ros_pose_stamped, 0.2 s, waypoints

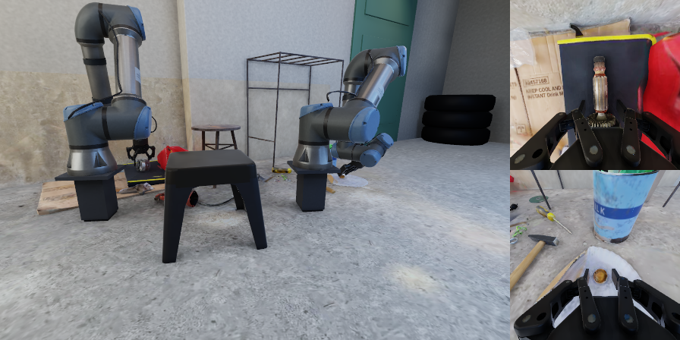R 363 -704 30, 65 31 -69, 42 -91 0, 47. L 470 389 85, 9 8 -99, 40 -91 -3, 64. Camera -930 -75 416, 96 -10 -26, -11 -99 0
right_pose: {position: {x: 0.3634, y: -0.7036, z: 0.0301}, orientation: {x: -0.898, y: -0.199, z: -0.383, w: 0.087}}
right_gripper: {position: 0.0472}
left_pose: {position: {x: 0.4696, y: 0.3891, z: 0.0845}, orientation: {x: -0.977, y: -0.205, z: -0.053, w: 0.029}}
left_gripper: {position: 0.0635}

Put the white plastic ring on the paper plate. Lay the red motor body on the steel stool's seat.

right_pose: {position: {x: 0.3641, y: -0.7028, z: 0.0553}, orientation: {x: -0.898, y: -0.200, z: -0.383, w: 0.086}}
right_gripper: {position: 0.0476}
left_pose: {position: {x: 0.4677, y: 0.3883, z: 0.1324}, orientation: {x: -0.977, y: -0.205, z: -0.053, w: 0.029}}
left_gripper: {position: 0.0836}
